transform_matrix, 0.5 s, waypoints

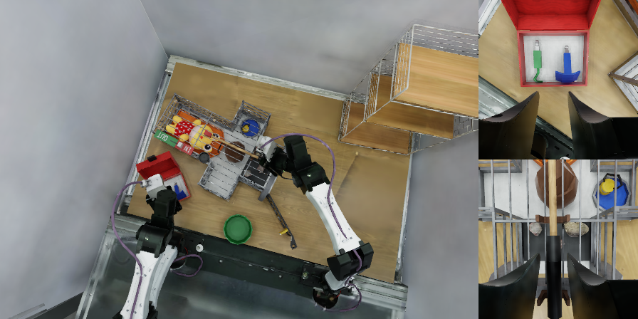R 373 38 160, 15 71 -69, 97 -23 -2, 34. L 158 355 127, 52 38 -77, 60 -80 0, 36. Camera 172 93 1117, 19 4 -98, 23 -97 0
right matrix: 0.170 0.974 0.153 0.373 0.671 -0.228 0.705 0.038 0.722 -0.017 -0.692 0.160; gripper: 0.034
left matrix: 0.616 0.595 0.516 0.158 0.457 -0.804 0.381 0.355 0.641 0.001 -0.767 0.127; gripper: 0.036

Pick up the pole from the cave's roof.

right matrix: 0.174 0.973 0.154 0.373 0.671 -0.232 0.704 0.037 0.721 -0.020 -0.693 0.155
left matrix: 0.655 0.567 0.501 0.200 0.480 -0.823 0.304 0.356 0.584 0.041 -0.810 0.117
